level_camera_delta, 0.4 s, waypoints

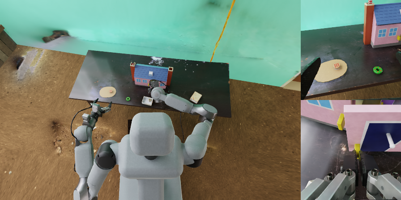R 21 1213 747, -10 80 59, 99 0 16, 7. L -324 1053 557, 27 29 92, 96 -2 -27, 100. Camera 1274, 0 88 47, 100 -1 0

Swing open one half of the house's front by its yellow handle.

R517499463498465500493
